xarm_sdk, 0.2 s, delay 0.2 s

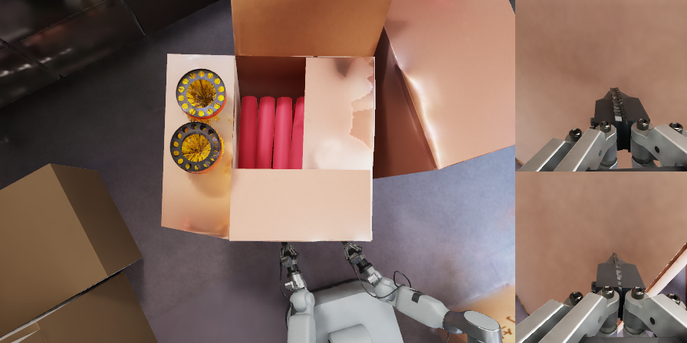R 437 -66 410, 88 34 -33, 44 -83 33, 0. L 502 197 413, 93 2 -38, 18 -90 41, 0. Camera 723 268 1794, 8 -2 -100, -24 -97 0
right.set_servo_cartesian([437.3, -66.3, 410.1, 135.7, -62.1, 68.9])
right.set_gripper_position(0)
left.set_servo_cartesian([502.0, 196.6, 413.1, 132.9, -56.3, 53.3])
left.set_gripper_position(0)

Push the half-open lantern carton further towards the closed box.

right.set_servo_cartesian([434.4, -46.9, 404.6, 135.3, -62.4, 66.1])
left.set_servo_cartesian([506.8, 239.7, 426.6, 136.2, -55.6, 41.8])
